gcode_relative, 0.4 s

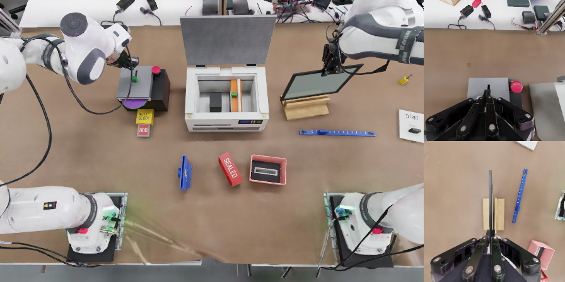R 489 -374 245, -3 -1 -100, -99 -14 3, 6. L 568 387 195, 36 -2 -93, -2 -100 1, 1. Camera -14 35 938, 32 2 -95, 0 -100 -2

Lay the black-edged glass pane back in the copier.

T1 G91 G1 X-5.6 Y1.7 Z15.5 A0.5 B-0.2 C5.9 S0.4
T2 G91 G1 X0.0 Y0.0 Z0.0 A0.0 B0.0 C0.0 S0.1
